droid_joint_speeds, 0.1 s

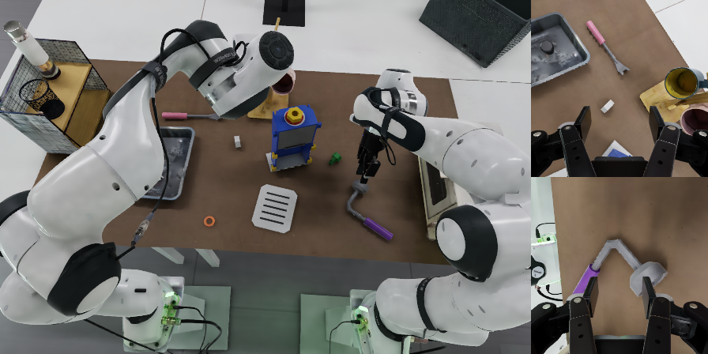R joints -12 6 21 -119 8 94 -83, 406 -291 112, -53 7 -85, 85 4 -53, 48. L joints -2 -5 -39 -102 29 105 -104, 524 126 355, 42 34 -84, 83 -52 20, 66. Camera -40 12 1045, 41 1 -91, 6 -100 1

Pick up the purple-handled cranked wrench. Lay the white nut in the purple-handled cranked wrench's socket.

[0.04, -0.52, 0.02, -0.57, -0.08, 0.27, 0.61, 0.45, 0.11, -0.03, 0.31, -0.03, -0.78, 0.04, 0.40, 0.25]
